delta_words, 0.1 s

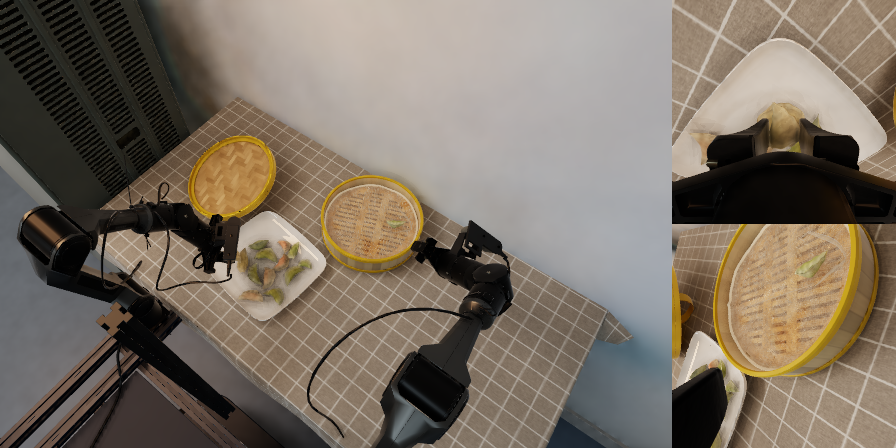R 201 880 463, -34 69 64, 78 59 -22, 75. L -269 995 526, 34 94 9, 1 -10 100, 29. Camera 1061, 0 85 52, 100 0 0

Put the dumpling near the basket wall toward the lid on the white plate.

R right 0 open 1 L left 8 down 6 near 1 tipnear 1 ccw 2 close 5
